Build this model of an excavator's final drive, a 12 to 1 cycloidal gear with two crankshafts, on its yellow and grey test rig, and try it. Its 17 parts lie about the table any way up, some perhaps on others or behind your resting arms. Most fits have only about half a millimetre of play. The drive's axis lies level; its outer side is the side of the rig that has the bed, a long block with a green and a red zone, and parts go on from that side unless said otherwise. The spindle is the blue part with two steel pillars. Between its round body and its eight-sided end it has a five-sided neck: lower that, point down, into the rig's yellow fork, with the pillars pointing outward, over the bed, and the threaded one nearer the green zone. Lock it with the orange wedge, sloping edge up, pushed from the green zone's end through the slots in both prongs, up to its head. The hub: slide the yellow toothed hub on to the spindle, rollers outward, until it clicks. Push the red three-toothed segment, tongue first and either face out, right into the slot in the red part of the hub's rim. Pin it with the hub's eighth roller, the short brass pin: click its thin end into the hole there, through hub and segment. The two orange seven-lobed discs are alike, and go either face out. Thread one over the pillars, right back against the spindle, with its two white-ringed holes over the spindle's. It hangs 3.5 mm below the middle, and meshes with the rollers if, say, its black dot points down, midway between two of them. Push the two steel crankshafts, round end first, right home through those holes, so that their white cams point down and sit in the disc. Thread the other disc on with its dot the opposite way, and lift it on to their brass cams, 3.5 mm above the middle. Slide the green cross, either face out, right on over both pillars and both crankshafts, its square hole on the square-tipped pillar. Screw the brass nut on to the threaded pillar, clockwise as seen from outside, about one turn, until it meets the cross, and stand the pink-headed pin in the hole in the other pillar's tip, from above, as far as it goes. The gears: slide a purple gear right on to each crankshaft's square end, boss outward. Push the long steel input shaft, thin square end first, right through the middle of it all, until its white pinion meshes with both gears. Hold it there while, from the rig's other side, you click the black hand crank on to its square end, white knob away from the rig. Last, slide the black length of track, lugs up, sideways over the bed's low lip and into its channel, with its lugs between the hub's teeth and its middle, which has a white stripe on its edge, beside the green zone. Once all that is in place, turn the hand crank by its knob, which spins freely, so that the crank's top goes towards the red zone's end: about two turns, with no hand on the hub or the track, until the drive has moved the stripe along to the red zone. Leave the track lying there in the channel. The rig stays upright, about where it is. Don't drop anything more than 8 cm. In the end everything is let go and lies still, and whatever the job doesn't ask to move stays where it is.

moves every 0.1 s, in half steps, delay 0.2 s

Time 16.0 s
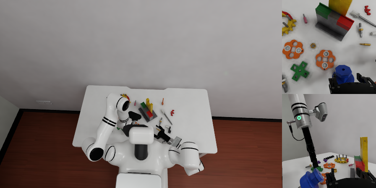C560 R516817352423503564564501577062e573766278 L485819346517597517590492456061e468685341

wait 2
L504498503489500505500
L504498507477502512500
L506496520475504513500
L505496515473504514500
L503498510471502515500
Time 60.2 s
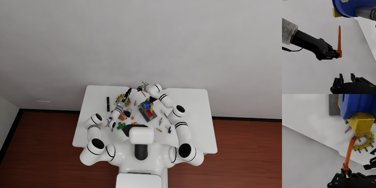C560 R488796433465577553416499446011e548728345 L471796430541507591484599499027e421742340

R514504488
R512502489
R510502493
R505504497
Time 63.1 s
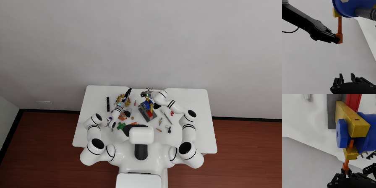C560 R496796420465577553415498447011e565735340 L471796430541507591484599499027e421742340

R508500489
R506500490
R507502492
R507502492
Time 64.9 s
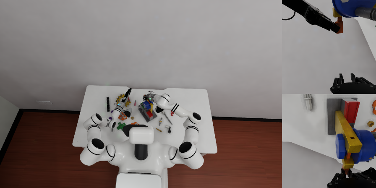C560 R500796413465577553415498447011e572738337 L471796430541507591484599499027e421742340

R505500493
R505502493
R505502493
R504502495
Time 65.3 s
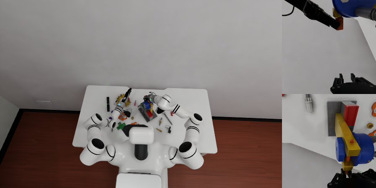C560 R501796411465577553415498447011e573738336 L471796430541507591484599499027e421742340

hold
hold
hold
hold
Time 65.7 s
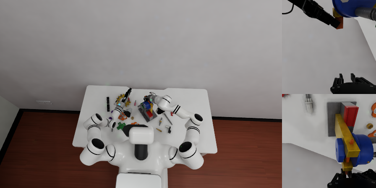C560 R502796411465577553415498447011e574738336 L471796430541507591484599499027e421742340

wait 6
R501502497498500501517
R501502497498500501517
R502502499500500500514
hold
R496496502
R496496500
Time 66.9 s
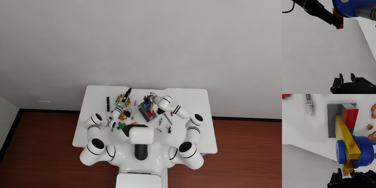C560 R502797411465577553415498447027e574738336 L471796430541507591484599499027e421742340

R497498499
R499494498
R504492495
R506490495
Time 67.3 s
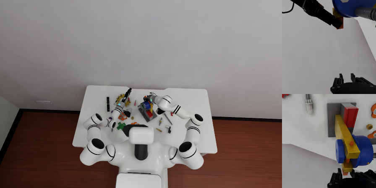C560 R502796410464577553415498447027e574738335 L471796430541507591484599499027e421742340

R508492494
R509486491
R512482487
R516470478
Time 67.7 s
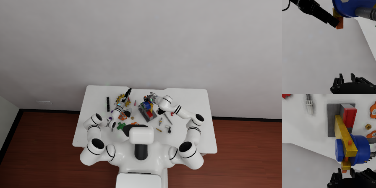C560 R503794409464577553415498447027e576737335 L471796430541507591484599499027e421742340

R521460471
R517474485
R510494497
hold
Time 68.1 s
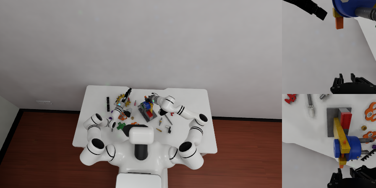C560 R506788405464577553415498447027e579735335 L471796430541507591484599499027e421742340

hold
hold
L496508497489492492513
L494516492479486481513
L492516493476484479509
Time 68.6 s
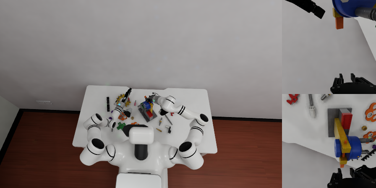C560 R506788405465577553415498447027e580735335 L471797430540508591485599497029e421741340

L487518493476484479500
L489516492477484476500
L489518492477484476500
L489518492476484479500
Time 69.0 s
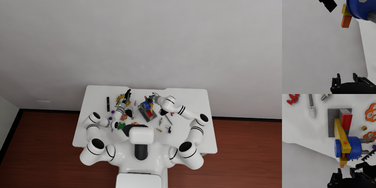C560 R506788405465577553415498447027e580735334 L469801428532519593502598480040e419739341

L489518492476482479500
L491516491477482478500
L491518491477484478500
L489518492477484476500
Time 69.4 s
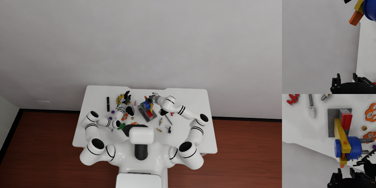C560 R506788405465577553415498447027e580735334 L467806425524532592524590463040e417736341

L489516492477482478500
L491516491477480478500
L493516490478482480500
L491516491480480479500
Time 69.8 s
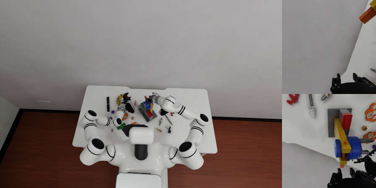C560 R506788405465577553415498447027e580735334 L466810423519544588544577453040e415734342

L489516492480478479500
L493518490480478479500
L494516492481478480500
L493518490481478480500
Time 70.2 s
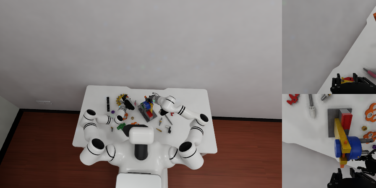C560 R506788405465577553415498447027e580735334 L464814421513554583562561451040e415733342

L494516492483476480500
L491518491484474481500
L493518490485474483500
L493518490483474484500e514492511
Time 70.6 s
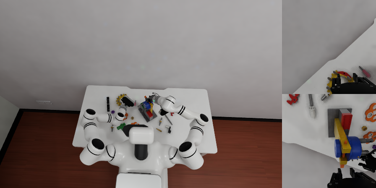C560 R506788405465577553415498447027e580735334 L462818419507563577578545456040e416733343

L493518490483474484500e514490511
L494514492485472483500
L495518489485470483500
L495518489486470485500
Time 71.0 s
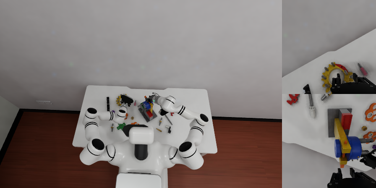C560 R506788405465577553415498447027e580735334 L460822416501572570590530468040e418732344

L495518489486470485500
L495518489486470485500
L493518490485470488500
L495518489485470488500
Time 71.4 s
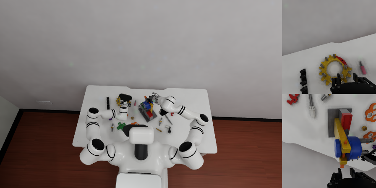C560 R506788405465577553415498447027e580735334 L459826414494579561598517487040e421733345

L495518489486468485500
L496512493491482491500
L497510495492484493500
L498510492491482491500
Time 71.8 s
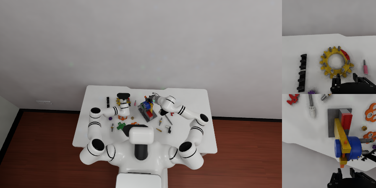C560 R506788405465577553415498447027e580735334 L457829412490585552600508504040e425734345

L496510493491482491500
L496512493492480493500
L496512493491480491500
L500512491488480490500
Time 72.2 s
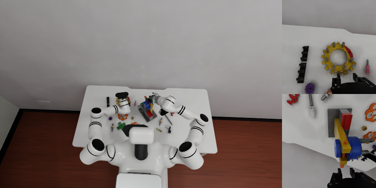C560 R506788405465577553415498447027e580735334 L456832411489589545598503518040e426734345

L498506496493488495500
hold
hold
hold
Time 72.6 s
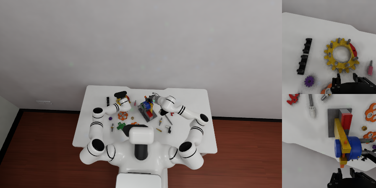C560 R506788405465577553415498447027e580735334 L456833410489591539596500526040e429735345

hold
L499514507
L497528513
L500524509
L503518505
L502518508
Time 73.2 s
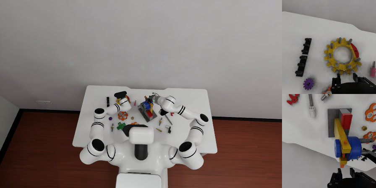C560 R506788405465577553415498447027e580735334 L455836411489591539597501526040e431736345

L502518508
L503512505
L502510504
L500512504
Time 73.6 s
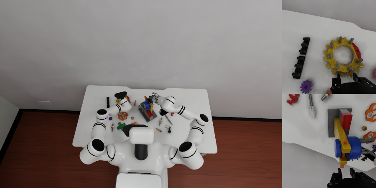C560 R506788405465577553415498447027e580735334 L455840413489591539596501526040e434738344

L502508504
L502508504
L501510506
L502508504
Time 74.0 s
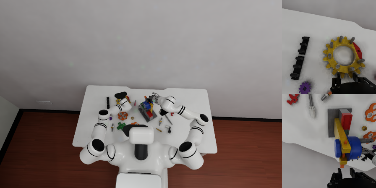C560 R506788405465577553415498447027e580735334 L455842413489591539597501526040e437739344

L503504501502498499495
L503502501502500499495
L500502500500502500461
L497502499500500500464
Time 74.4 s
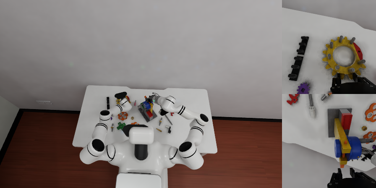C560 R506788405465577553415498447027e580735334 L455843414489591540596500527037e438740343

L497502499500498500466
L497500499500500500466
L499500498498500501466
hold
